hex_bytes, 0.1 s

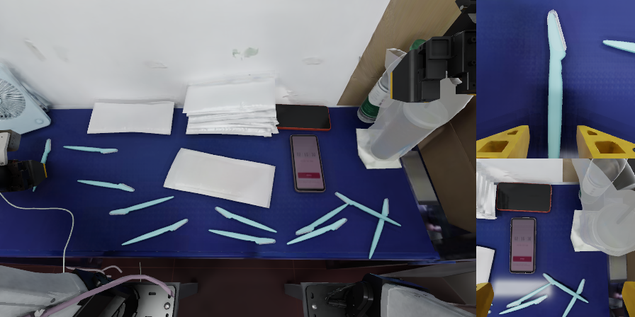R 271 242 230, -1 88 47, 100 0 1, 94. L -512 515 230, -6 84 55, 99 1 11, 32. Camera 541, -1 89 45, 100 1 0

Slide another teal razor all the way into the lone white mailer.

8008008008008008000007F77FB81F800800800AA1
